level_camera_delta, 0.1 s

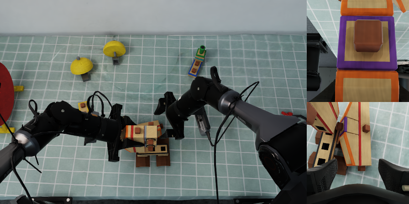R 24 787 269, -49 87 -10, -21 0 98, 73. L -42 685 197, 77 64 -1, 1 0 100, 31. Camera 852, 0 92 40, 100 0 0

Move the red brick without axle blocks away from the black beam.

R495508499500500500501 L500500500500500500469
